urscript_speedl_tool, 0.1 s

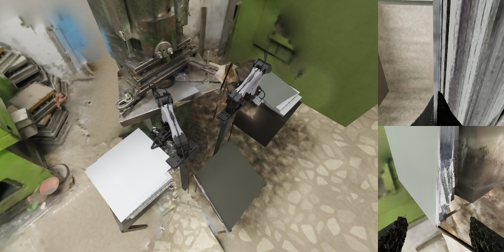R 562 1167 1047, 51 60 61, -51 79 -35, 63. L -233 1064 503, -68 0 -74, 0 100 0, 1. Camera 1358, 0 85 53, 100 0 0

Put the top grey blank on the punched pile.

speedl(in_tool([0.000, 0.000, 0.000, 0.00, 0.00, 0.00]), a=5) # right
rq_move(81) # right
speedl(in_tool([0.101, -0.037, 0.056, -0.12, 0.06, 0.00]), a=5) # left
rq_move(255) # left
